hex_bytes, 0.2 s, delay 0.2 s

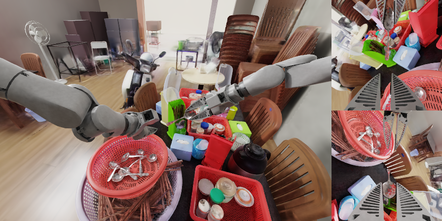R 121 394 516, -63 70 33, -38 -65 66, 35. L -55 435 475, 33 65 68, 36 58 -73, 25. Base. Camera 746, 0 58 81, 100 -1 0

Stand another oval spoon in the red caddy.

79E7E97BE86E79B7CDFFF77C8177CF7D779C78DC8A800800800
